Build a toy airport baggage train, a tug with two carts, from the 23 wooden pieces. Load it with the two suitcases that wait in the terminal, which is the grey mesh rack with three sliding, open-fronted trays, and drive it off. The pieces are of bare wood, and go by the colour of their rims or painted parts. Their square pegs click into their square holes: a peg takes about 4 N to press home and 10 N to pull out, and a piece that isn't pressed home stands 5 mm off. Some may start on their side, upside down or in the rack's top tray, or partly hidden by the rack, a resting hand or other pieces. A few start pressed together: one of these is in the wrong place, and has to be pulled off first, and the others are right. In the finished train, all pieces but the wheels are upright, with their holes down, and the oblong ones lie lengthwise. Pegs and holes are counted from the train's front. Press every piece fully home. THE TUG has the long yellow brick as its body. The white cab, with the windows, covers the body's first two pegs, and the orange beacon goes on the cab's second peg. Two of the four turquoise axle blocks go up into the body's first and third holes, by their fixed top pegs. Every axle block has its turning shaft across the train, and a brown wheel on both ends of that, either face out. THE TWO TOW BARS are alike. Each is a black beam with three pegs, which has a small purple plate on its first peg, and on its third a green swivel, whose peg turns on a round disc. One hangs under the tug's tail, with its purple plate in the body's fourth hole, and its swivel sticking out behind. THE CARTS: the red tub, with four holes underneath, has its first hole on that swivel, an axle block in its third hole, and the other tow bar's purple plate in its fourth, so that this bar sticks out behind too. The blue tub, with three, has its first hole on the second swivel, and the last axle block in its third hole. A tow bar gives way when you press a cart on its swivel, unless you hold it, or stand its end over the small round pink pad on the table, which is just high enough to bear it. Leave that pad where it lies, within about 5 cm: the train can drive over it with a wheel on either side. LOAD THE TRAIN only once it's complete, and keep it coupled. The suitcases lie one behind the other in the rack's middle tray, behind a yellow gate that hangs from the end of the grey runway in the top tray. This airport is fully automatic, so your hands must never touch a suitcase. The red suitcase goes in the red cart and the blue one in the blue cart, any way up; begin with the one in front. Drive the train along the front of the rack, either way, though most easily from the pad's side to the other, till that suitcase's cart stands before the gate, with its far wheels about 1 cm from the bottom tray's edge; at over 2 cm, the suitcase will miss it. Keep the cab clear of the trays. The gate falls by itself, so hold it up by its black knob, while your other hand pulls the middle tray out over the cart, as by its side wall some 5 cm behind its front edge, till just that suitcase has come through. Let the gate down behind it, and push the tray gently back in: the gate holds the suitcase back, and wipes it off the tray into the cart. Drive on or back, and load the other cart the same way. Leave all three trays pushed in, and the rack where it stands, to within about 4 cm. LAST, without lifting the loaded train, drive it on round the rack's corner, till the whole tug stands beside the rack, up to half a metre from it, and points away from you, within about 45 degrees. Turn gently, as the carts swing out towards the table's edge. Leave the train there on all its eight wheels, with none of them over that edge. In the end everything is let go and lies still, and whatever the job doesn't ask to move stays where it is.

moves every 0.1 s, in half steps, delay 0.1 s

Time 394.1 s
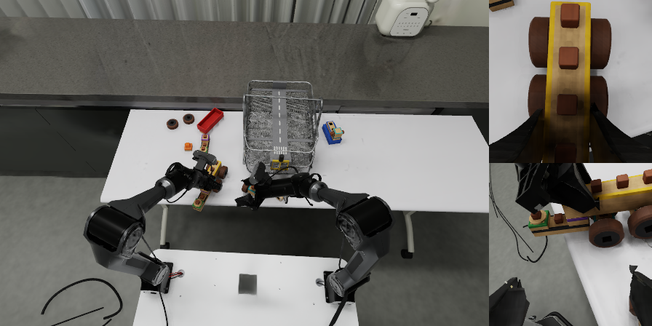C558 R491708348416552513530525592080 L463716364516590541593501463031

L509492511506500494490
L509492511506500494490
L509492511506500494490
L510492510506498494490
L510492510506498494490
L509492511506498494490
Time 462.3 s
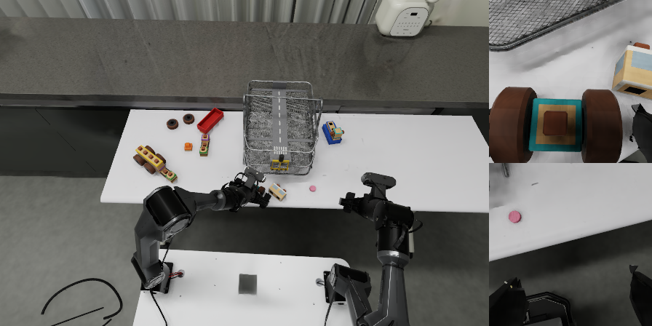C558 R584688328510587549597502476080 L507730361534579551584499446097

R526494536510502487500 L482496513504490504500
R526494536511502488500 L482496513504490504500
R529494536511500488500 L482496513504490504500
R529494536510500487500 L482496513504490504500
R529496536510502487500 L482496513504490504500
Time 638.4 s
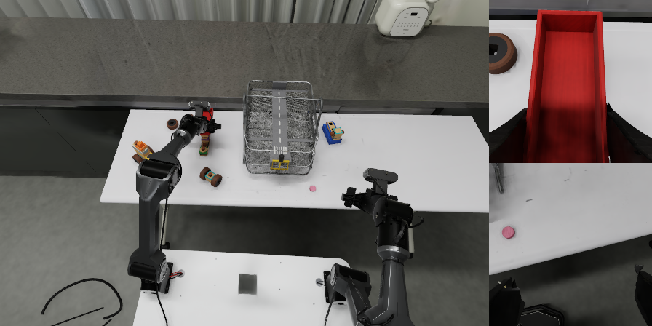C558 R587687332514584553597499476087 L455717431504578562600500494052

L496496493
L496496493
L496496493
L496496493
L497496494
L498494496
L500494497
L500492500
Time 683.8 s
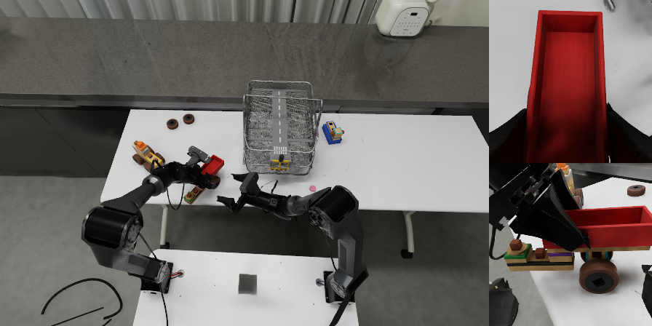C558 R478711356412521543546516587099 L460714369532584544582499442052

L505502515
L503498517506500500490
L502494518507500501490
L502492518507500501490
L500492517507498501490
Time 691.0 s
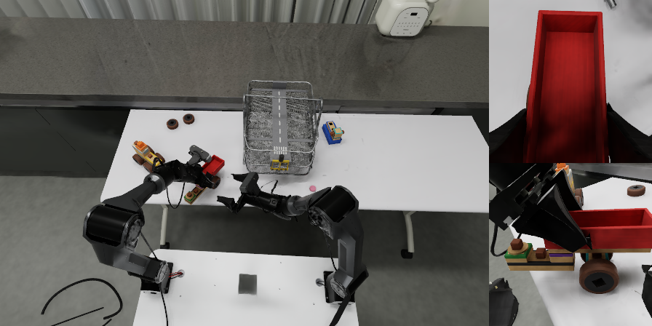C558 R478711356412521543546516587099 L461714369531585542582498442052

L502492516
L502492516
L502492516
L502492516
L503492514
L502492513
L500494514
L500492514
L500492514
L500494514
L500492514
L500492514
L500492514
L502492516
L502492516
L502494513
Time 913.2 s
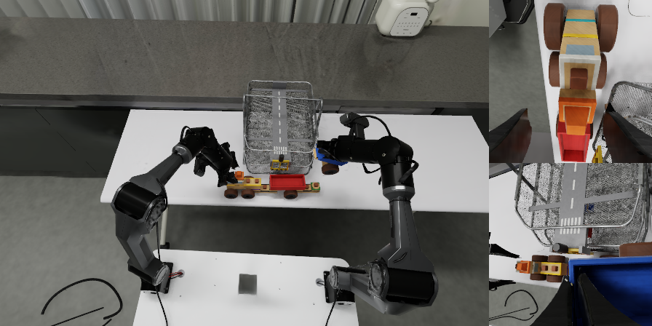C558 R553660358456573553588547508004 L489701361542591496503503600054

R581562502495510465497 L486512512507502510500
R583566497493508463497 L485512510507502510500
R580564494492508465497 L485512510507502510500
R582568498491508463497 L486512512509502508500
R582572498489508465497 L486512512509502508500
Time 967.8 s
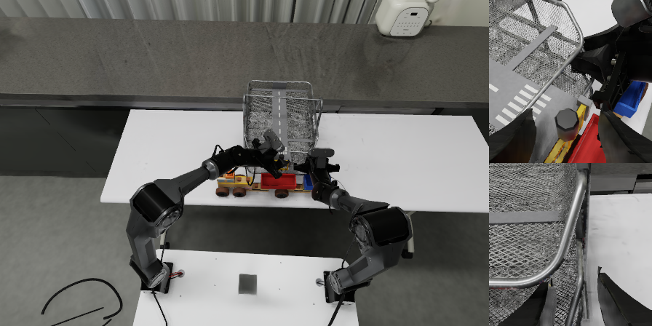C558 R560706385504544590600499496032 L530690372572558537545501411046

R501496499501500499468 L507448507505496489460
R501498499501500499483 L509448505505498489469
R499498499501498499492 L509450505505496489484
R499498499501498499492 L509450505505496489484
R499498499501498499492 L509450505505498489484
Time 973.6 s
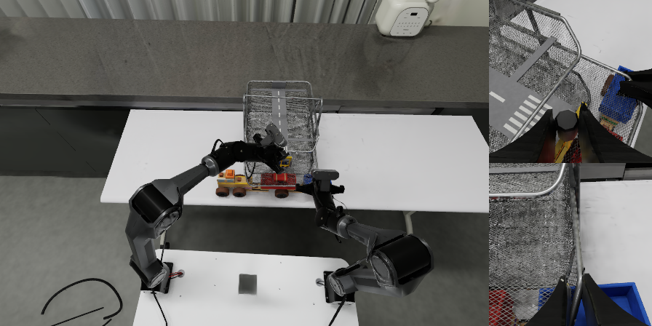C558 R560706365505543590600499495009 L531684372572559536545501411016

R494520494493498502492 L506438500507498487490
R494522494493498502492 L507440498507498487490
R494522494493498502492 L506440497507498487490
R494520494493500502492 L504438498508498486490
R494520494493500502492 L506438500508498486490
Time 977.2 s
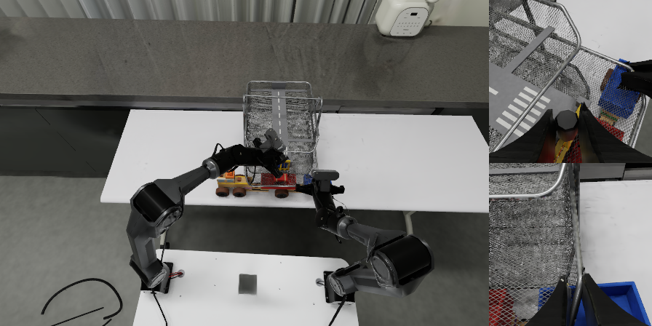C558 R560706365505543590600499495009 L531689372573559536544500410016

R494520497492498500492 L504486501
R494522497493498502492 L503486503
R494522497492498500492 L503486503
R494522497493498502492 L503486503
R494520497493498502492 L503484503
R494522497492500500492 L503486503
R494522497492498500492 L504486501
R494520497492498500492 L504486501
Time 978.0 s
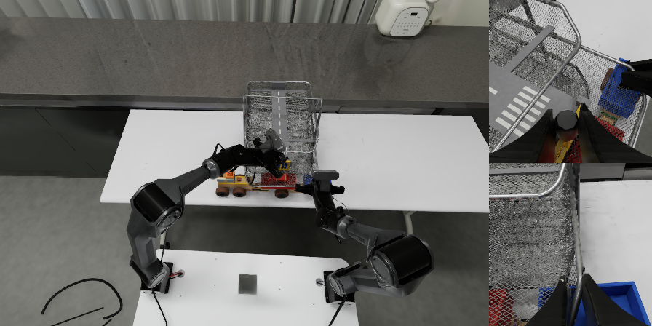C558 R560706365505543590600499495009 L531689372573559536544500410016

R494520497493498502492 L503486503
R494522497492498500492 L503484503
R494520497493498502492 L503484503
R494522497492498500492 L504484501
R494522497492498500492 L504484501
R494520497492498500492 L503484503
R494520497493498502492 L503484503
R494522497492498500492 L503484503
R494522497492498500492 L504486501
R494522497492498500492 L504484501
R494522497492498500492 L504484501
R494520497492498500492 L503484503
R494522497492498500492 L503484503
R494522497492498500492 L503484503
R499512504496500502492 L503488503
R502502513500500500492 L503492500
R501500523 L503498500
R499500530501500501492 L501500501
R499498535
R500498538
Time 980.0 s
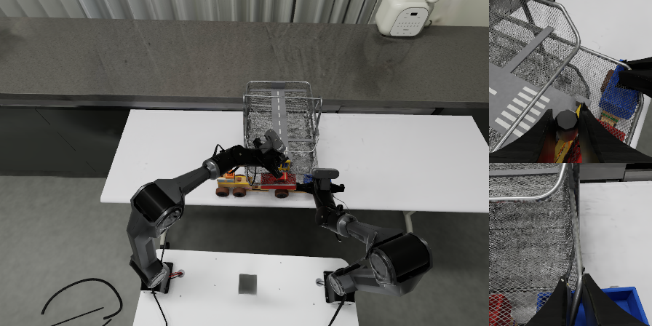C558 R560706367504543590600499496009 L531690372573558536544501410017

R500498538
R500496538
R500496538
R500496538
R500494538502502504493
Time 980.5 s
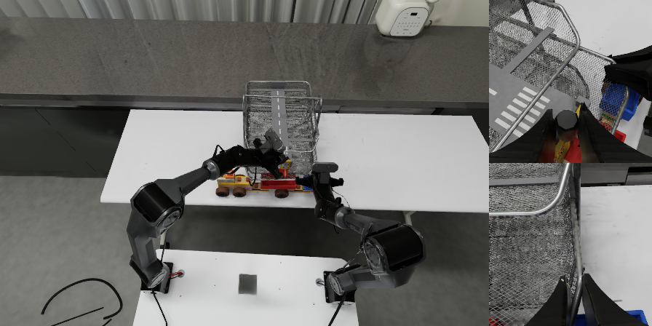C558 R561706372504543590600499496009 L531690372573557537544501410017

R500494538
R500492538
R500492538
R502492541503502506493 L501500493
R504490540503504506493 L503502491
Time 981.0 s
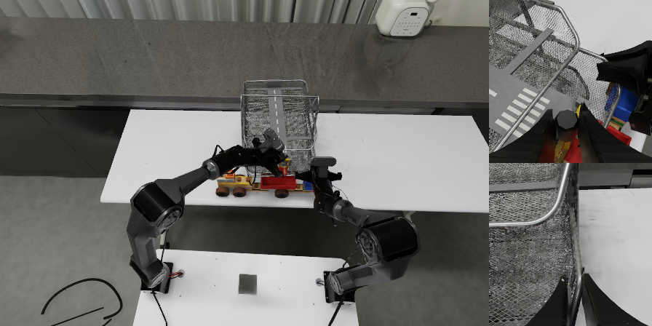C558 R560706377503543590600499497008 L530689374573556539547501412017

R506490534504504507493 L504502487497506503490
R506492531503506506493 L505504483497506503490
R508496530503506506493 L505502483497508503490
R509496528503506506493 L505502486500508503490
R509500528502506504493 L505502486500508503490
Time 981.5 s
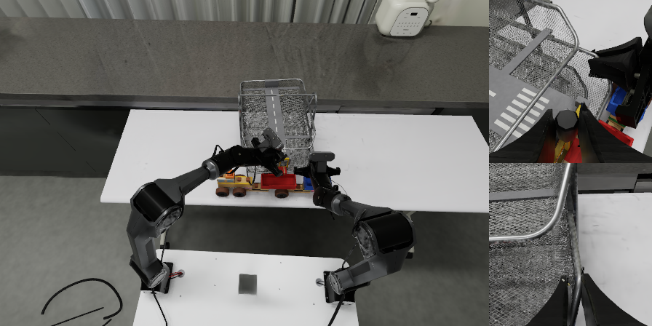C558 R560706382503543590600499497008 L530689374572556540548500412017

R509502528500504506494 L505500486500508503490
R509502522500504506494 L505502486497508503490
R509502514500504506494 L505502486497508503490
R510502510500506503494 L505500486500508503490
R510502507500506503494 L504500487500506503490
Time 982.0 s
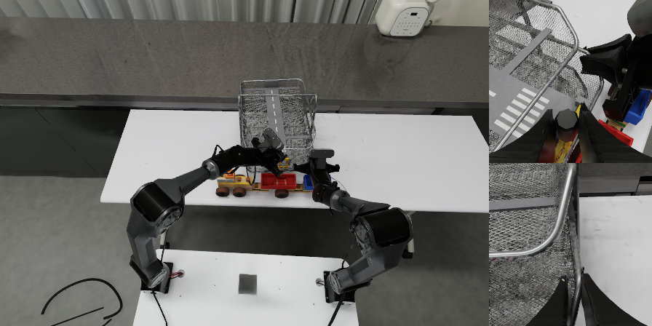C558 R560706385502543590600499498008 L530689374573556540548500412017

R509502508500506503494 L504500487500506503490
R509502508500506503494 L505500486500508503490
R510502507500504503494 L505500486500508503490
R510502507500504503494 L505502486500508503490
R510502507499506504494 L505500486499506501490
R510502507499506504494 L505500486497506503490
R510502507500504503494 L505500486497506503490
R510502507500504503494 L505500486499508501490
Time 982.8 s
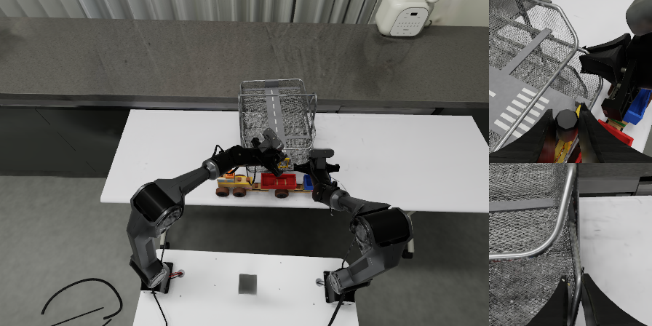C558 R560706385503543590600499498008 L530689374572556540548500412017

R510502507500506506494 L504500487500508503490
R510502507499506504494 L504500487500508503490
R509502505499506504494 L504500487499506501490
R509502505500504503494 L504500487499506501490
R509502505500504503494 L504500487499506501490
R509502505500506506494 L504500487499506501490
R509502505500506506494 L505500489499506501490
R510502507500506503494 L505500489499506501490
R509502505500506503494 L504500490
R509502505500504503494 L504500490
R509502505500504503494 L504500490
R510502507500506506494 L504500490
R509502505500506506494 L503500491
R509502505500506506494 L503500491
R507502504499506504494 L501500493500506503490
R506502503499508504494 L501500496500506503490
R507502501500510503494 L503498494499508501490
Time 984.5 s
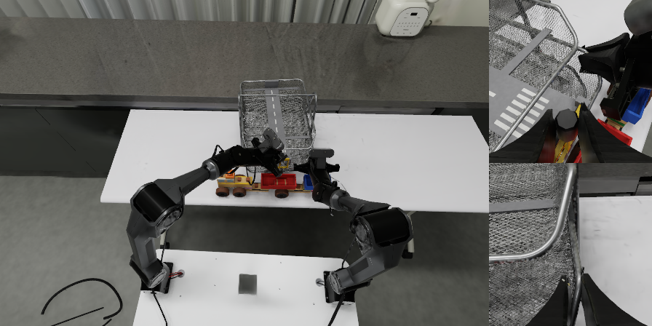C558 R560706385503543590600499497008 L530689374573556539548500412017

R507504498500512506494 L503498494500510503490
R507502498500514506494 L503498494500510503490
R507502496500514506494 L503498494501510501490
R508504494500516506494 L504498496500512500490
R508502494500516506494 L504496498500512500490
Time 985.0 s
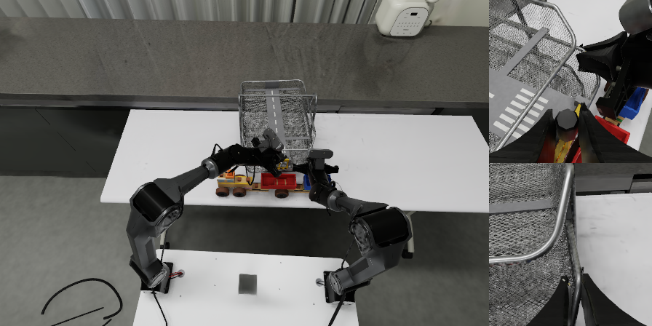C558 R559706384507543590600499493007 L529690373573557537544500410017

R510502496500518506494 L506496497500510500490
R511502494500518506494 L508496497501510499490
R513502495502518507494 L510496498501510499490
R513500495502518507494 L511496497501510499490
R514502497503520508494 L511494497501510499490
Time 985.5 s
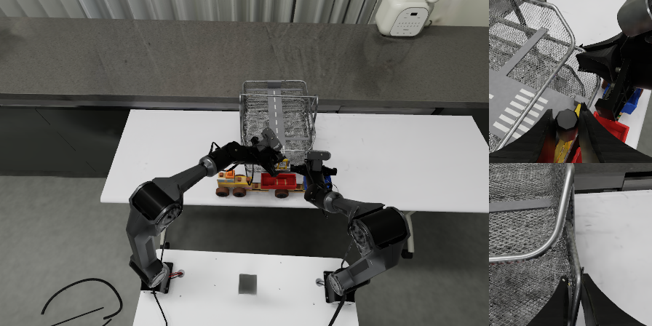C558 R559706383512543589599497488007 L529690373575558533540501408017

R514502497503520508494 L511494497501510499490
R514500497502518510494 L511494497501510499490
R516500498502518510494 L513494498501508499490
R514502500502516510494 L513494498501508499490
R514500502502514510494 L513494498501506499490
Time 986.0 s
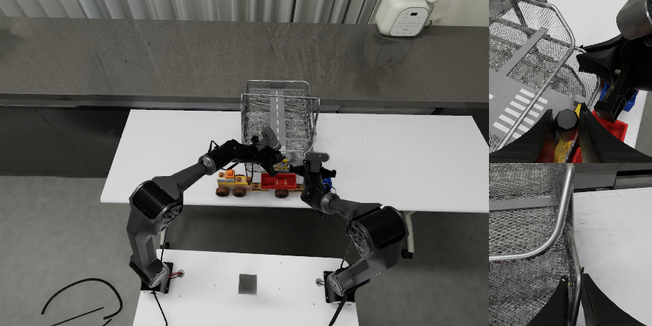C558 R559706381517543589598496483007 L528690373576558530537501407017

R513500504503512511494 L513496498
R513500504503512511494 L513494498
R513500504503512511494 L513494498
R513500504503512511494 L513494498
R513500504503512511494 L513494498
R513500504503512511494 L513494498
R513500504503512511494 L511496497
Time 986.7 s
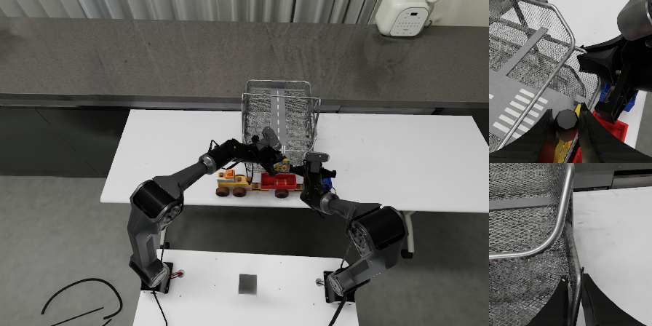C558 R559706381518543588598496482007 L529690373576558530536501407017

R510500504503510511494 L507494496
R507500504502508510494 L507496496
R506500503502508510494 L506496494
R506500503502506510494 L506496494
R506500503502506510494 L504496496
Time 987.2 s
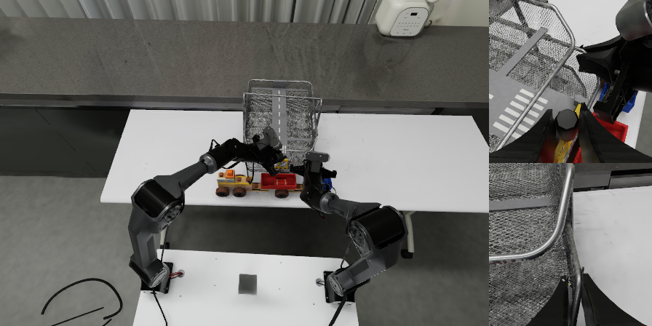C558 R560706381519543588598496481007 L529690373576558529535501406017

R506500503502506510494 L506496494
R506500503502506510494 L506496494
R506500503502506510494 L504496496
R506500503502506510494 L506496494
R506500503502506510494 L506496494
R506500503503506508494 L504496496
R506500503503506508494 L504496496
R504500501503506508494 L506496494
R504500501503506508494 L504496496
R504500501503506508494 L504496496
R504500501503506508494 L504496496
R506500506503504508507 L504496496
R507500510503500508500 L504496496
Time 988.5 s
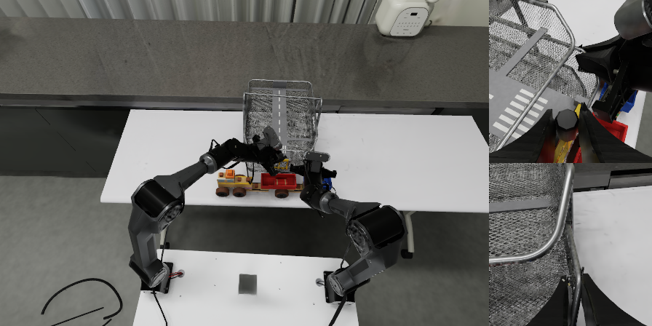C558 R560706381519543588598496480007 L529690373576558529535501406017

R506500511502498507500 L504496496
R505500513500494503500 L503496497
R502500513500492500500 L501496499
R500500511499490499500
R499500510497490497500
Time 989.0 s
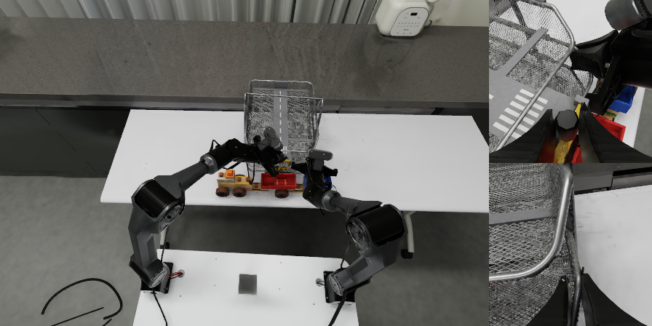C558 R561706384516542589598501481007 L530690373577558529535501406017

R497500511497488497500
R497500511500488497500
R497500511500488497500
R493500507498490496500
R494500503497492494500
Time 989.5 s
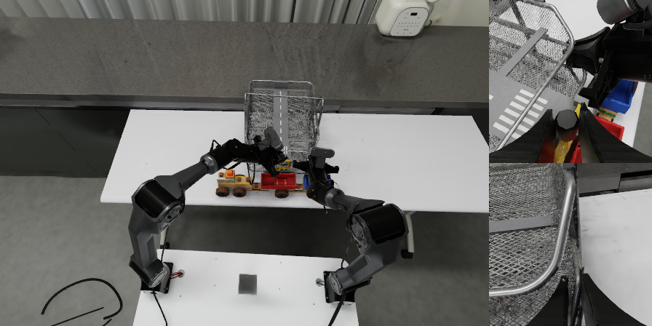C558 R561706386512542590599503486007 L530689372577557528534500406017

R493500499497494494500
R493500499497494494500
R493500499497494494500
R493502499497494494500
R493500499497494494500
R493500499497494494500
R493500499497494494500
R493500499497494494500
R493500499497494494500
R493500499497494494500 L499498501500500500534
R493502499497494494500 L499498501500500500534
R493502499498494496500 L497498503500498500526
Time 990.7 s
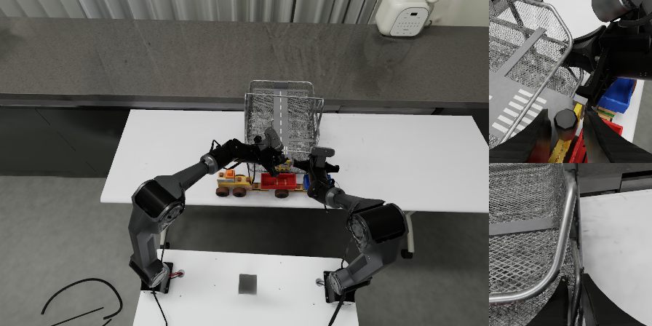C558 R562706387512542590599503486007 L530690372577558527533500406033

R491500497498494496500 L499498507500496500507
R491502497498496496500 L497498509
R491502497498496496500 L497498509
R491500497498494496500 L497498506
R491500497498496496500 L497500506
R491502497498496496500 L497500506
R491502497498494496500 L496500507
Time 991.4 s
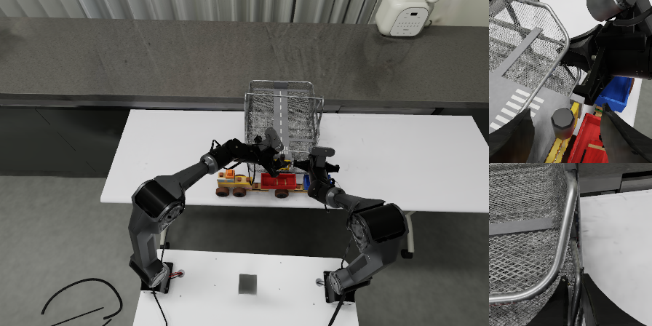C558 R562706387511543590599502486007 L531689371577558527532500405049

R491500497498496496500 L496500507
R491500497 L496500507
R491502497498496496500 L497500506
R491500497 L487492502
R490500496 L477484498
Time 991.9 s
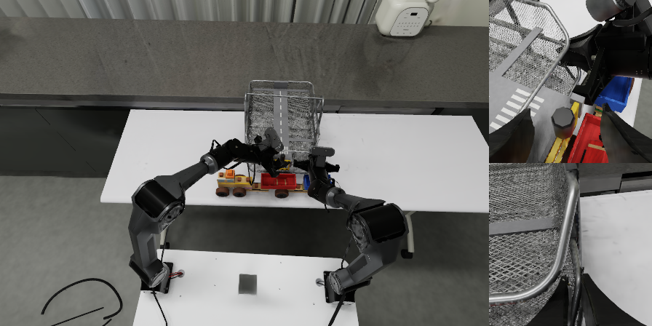C558 R562706387512543590599501486007 L531689371577558527533500405049

R490502496 L463476492
R491500497 L453472488
R491500497 L443472490499500507500
R490502496 L438472490497504511500
R491502497 L428492492496510524500
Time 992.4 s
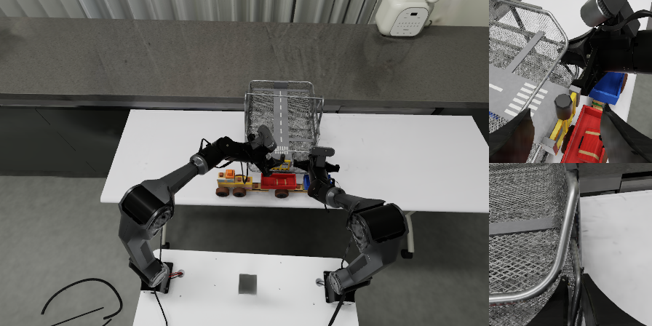C558 R562706387512543590599501487007 L524683369577558526531502405049

R491500497 L421508496495512534500
R491502495 L416528498495514540500
R493502493 L415540499495514543500
R491502492 L415546499495514543500
R493504490 L415548499497514541500
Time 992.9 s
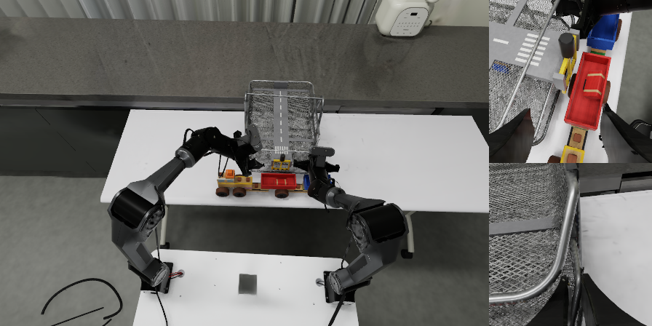C558 R562706387512543590599501487007 L507684366563576516518506402049

R493504490 L415550502497514541500
R493504490 L415550502497516541500
R493502490 L442538503498510528500
R493504490 L449542504498508526500
R493504493 L453546505496508524500
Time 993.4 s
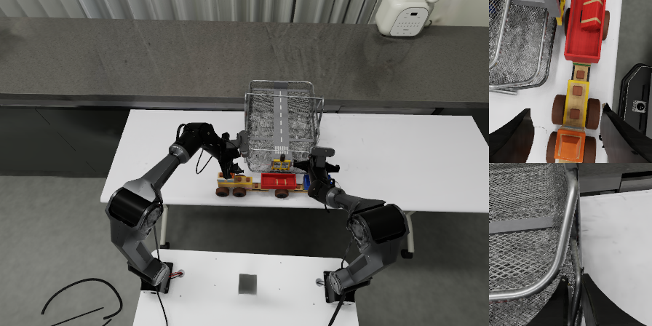C558 R562706386512543590599501487007 L492690365545589510505508400049

R494502494 L452550504496508524500
R494502494 L458550504495506520500
R494502494 L466552501493504519500
R494504494 L472552501493502516500
R494504494 L476552499492500514500
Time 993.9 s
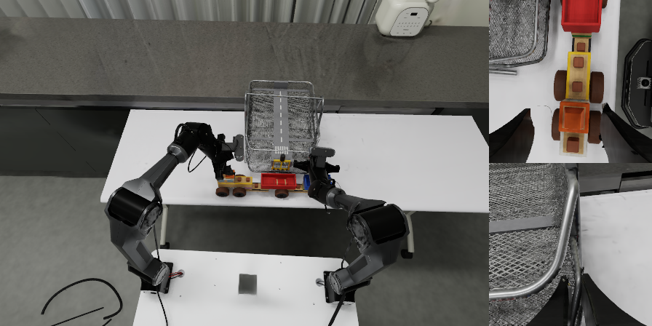C558 R562706386512543590599501487007 L486694365536593509498510401049

R494502494 L479552499490500513500
R494502494 L479550499492500512500
R494502494 L477548501493500513500
R494502494 L477548501493500513500
R494502494 L480544503495500511500
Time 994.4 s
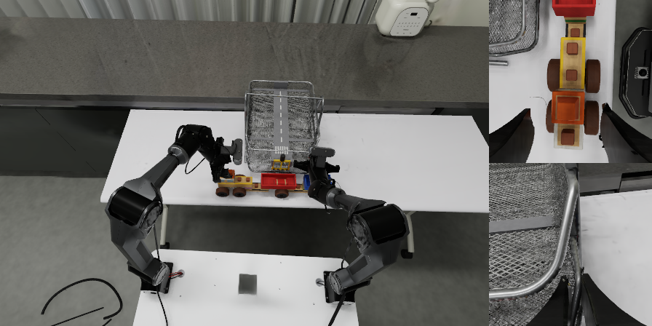C558 R562706386512543590599501487007 L483697364531595507496508400049

R496502496 L486540503495500509500
R496502499 L489536506493498507500
R496502499 L489534506493498507500
R496502499 L490534504494496506500
R496502499 L490530504494498506500
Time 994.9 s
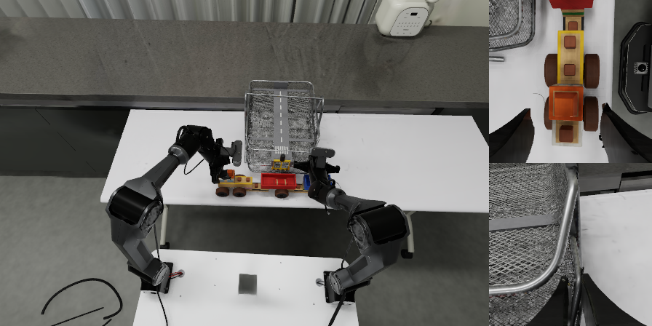C558 R562706386511543590599501487007 L482698364530595506495508400049

R496502499 L490530504494498506500
R496502499 L490530504494498506500
R496502499 L490530504494496506500
R497502500 L490530504494496506500
L493526504497498506500
L494522503497498506500
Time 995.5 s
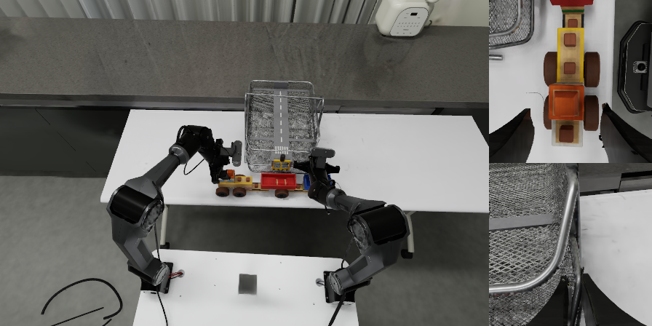C558 R562706386512543590599501487007 L482699364529596505495507400049

L494522503
L494522503
L494522503
L494520503
L496518502
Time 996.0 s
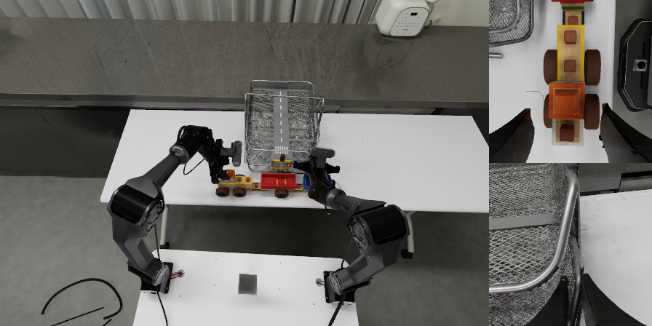C558 R562706386512543590599501487007 L481700364528596505494506400049

L496514502
L496514502
L497512503
L499512501
L499512501
L497512503
L496512502
L496512502
L497512503
L497512503
L499512501
L499512501
L497512503
L497512503
L500526503496498502500
L503538503493498504500
L507554501490498504500
L510558501489496503500
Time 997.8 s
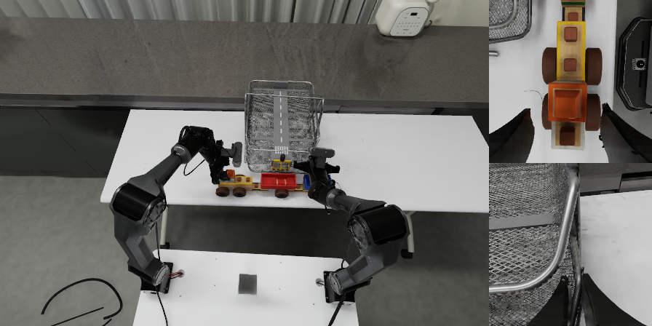C558 R562706386512543590599501487007 L481703365527596503495505400049

L508546500492496503500
L511538497494498500500
L513534495
L511534494
L510532496
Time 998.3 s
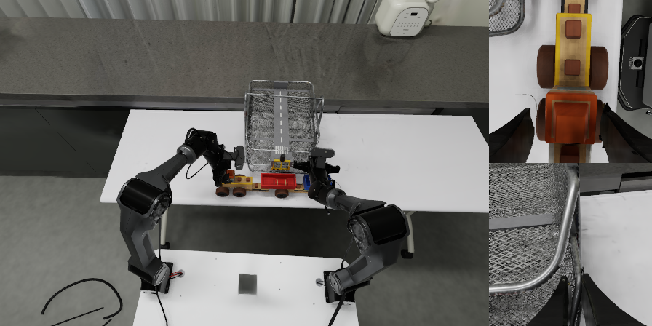C558 R562706386511543590599501487007 L482711366526597501496502400049

L510526496496498502500
L510524496
L508524494
L508524494
L506522494
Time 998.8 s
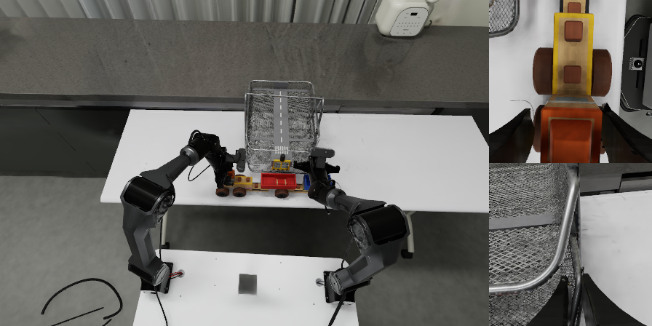C558 R562706386511543590599500487007 L483714366525597500496501400049

L506516494
L503512494
L504510493
L504510493
L504510493
L503510494
L503508494
L503506494
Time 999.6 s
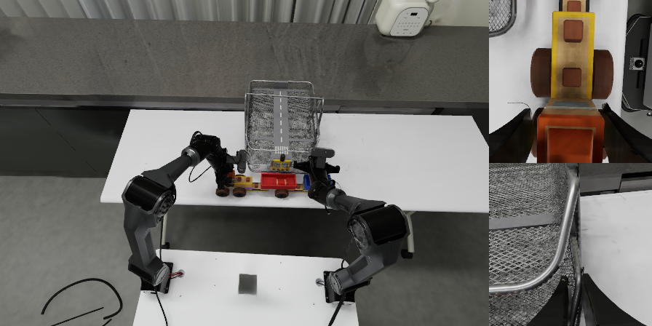C558 R562706386511543590599500487007 L484716365525597500496501400049

L503506494
L503506494
L501506496
L501504496
L501504496
L501504496
L501504496
L501504496
L503504497
L503504497
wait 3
L500502500500500500468
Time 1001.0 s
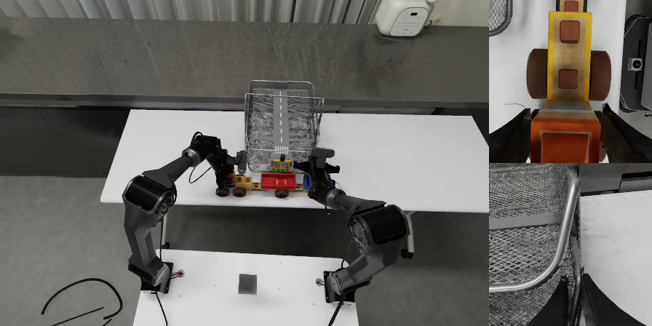C558 R562706386511543590599500487007 L484717365525597499497500400049

L500500500500500500468
L500500500500500500481
L500500500500500500487
L500500500500500500487
L500500500500502500487
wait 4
L487502502
L476504502499500499490
L460506501
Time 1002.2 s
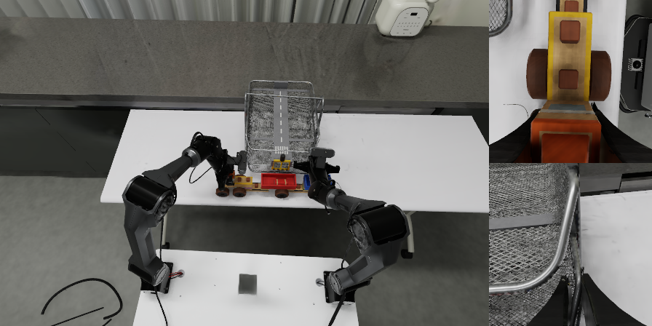C558 R562706386511543590599500487007 L484717365526597499497500400031

L445506500
L436508500
L436508500
L439510500
L441510499496500502490
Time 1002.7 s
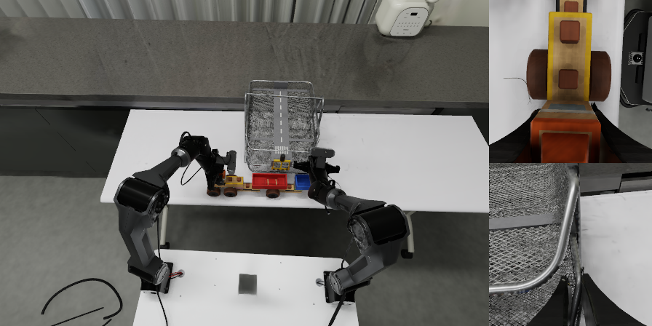C558 R562706386511543590599500487007 L475717365526596499496500400031

L441510499
L439510497
L438510499496502502490
L436512497
L436510497
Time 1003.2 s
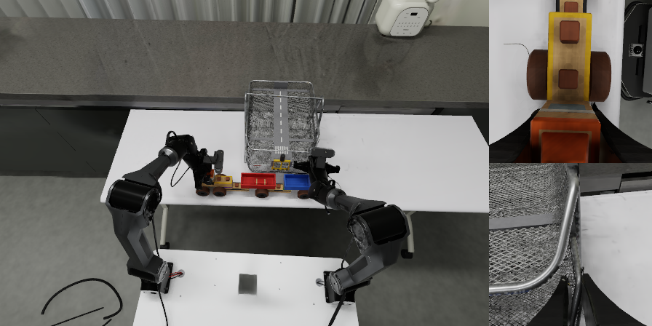C558 R562706386511543590599500487007 L464717366527596499495500400031

L440510496496502502490
L456512497
L462512497
L466512495
L466512495
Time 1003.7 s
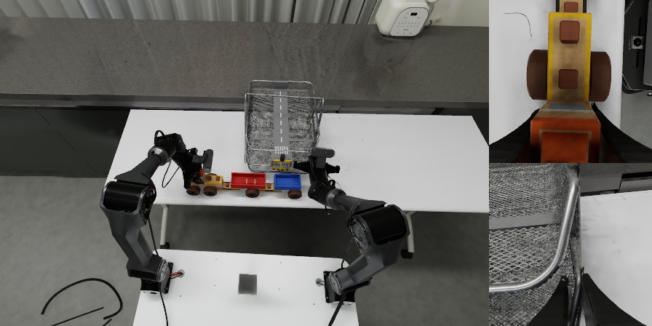C558 R562706386511543590599500487007 L455717366527596498494500400031

L469512495496502502490
L474512495
L476512494
L476512494
L474512495
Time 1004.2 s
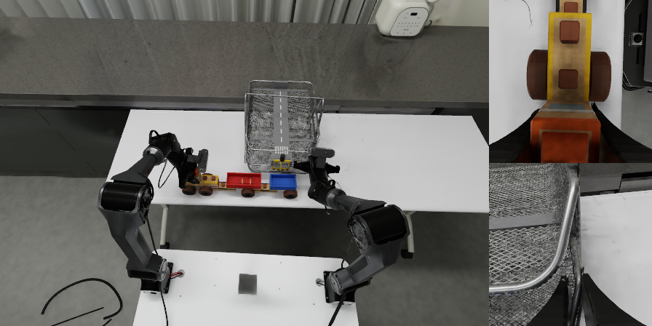C558 R562706386511543590599500487007 L452716367527596498494500400031

L474512495
L480512495
L484512493494502503490
L490512493494502503490
L490512493
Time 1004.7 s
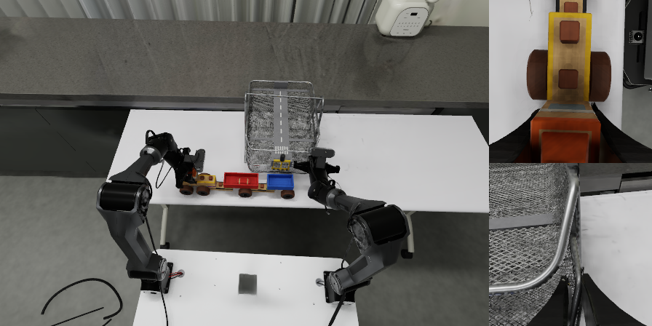C558 R562706386511543590599500487007 L450716367527596498494500400031

L490512496
L490512496
L490512496
L490510496
L490512496496502502524
L490512496496502502523
L490510496496500502516
L491508495
